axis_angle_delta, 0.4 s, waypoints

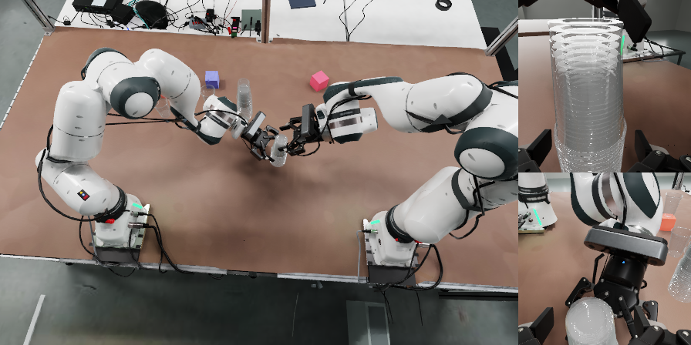R 280 -73 178, 3 85 -53, 100 -3 0, 88. L 274 -81 76, -41 -84 -35, -90 43 0, 89. Camera -266 -20 1124, 39 1 -92, 7 -100 1

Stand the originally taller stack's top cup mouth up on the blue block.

right position: -0.3 -0.1 -0.1; rotation: -0.57 0.03 0.82 0.1; gripper: 5.4
left position: 0.0 -0.1 -0.1; rotation: 0.04 0.98 0.21 0.4; gripper: 6.6
